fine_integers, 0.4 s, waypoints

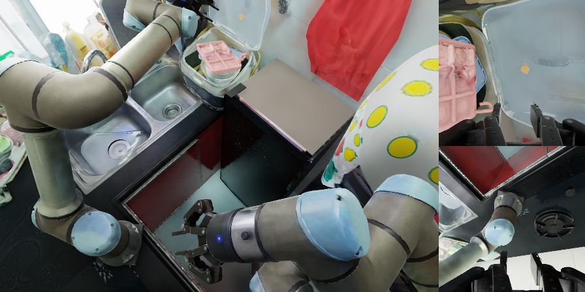R -43 26 460, -1 67 -74, -96 -21 -17, 32. L 761 24 400, 35 -69 -63, 34 -54 77, 40. Camera -107 -45 970, 48 2 -88, 6 -100 1
-4277,2569,45988,-19976,15057,5931,3189,76130,2375,39972,21851,5921,2141,3965

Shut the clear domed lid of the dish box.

-4289,2541,46081,-19988,15086,5839,3149,83434,-4924,49447,20229,8656,4651,3998
